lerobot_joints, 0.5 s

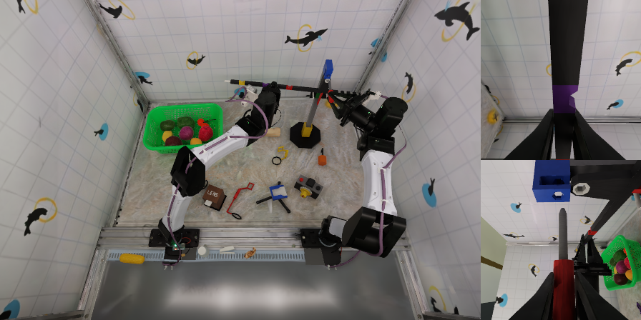R joints -18 70 63 7 -58 92, 369 -273 402, 77 64 0, 0 0 -100, 16. L joints -48 123 111 10 -32 -89, 494 -99 339, 97 -26 -3, 2 -4 100, 14. Camera -177 1 945, 50 4 -87, 1 -100 -4
{"right_j1.pos": -17.8, "right_j2.pos": 69.9, "right_j3.pos": 63.5, "right_j4.pos": 7.4, "right_j5.pos": -58.3, "right_j6.pos": 91.5, "right_grip.pos": 17, "left_j1.pos": -48.3, "left_j2.pos": 123.3, "left_j3.pos": 110.8, "left_j4.pos": 10.2, "left_j5.pos": -32.3, "left_j6.pos": -89.3, "left_grip.pos": 14}

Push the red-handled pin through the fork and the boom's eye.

{"right_j1.pos": -17.8, "right_j2.pos": 69.9, "right_j3.pos": 63.5, "right_j4.pos": 7.4, "right_j5.pos": -58.3, "right_j6.pos": 91.5, "right_grip.pos": 0, "left_j1.pos": -48.3, "left_j2.pos": 123.2, "left_j3.pos": 111.0, "left_j4.pos": 11.2, "left_j5.pos": -32.3, "left_j6.pos": -89.5, "left_grip.pos": 0}
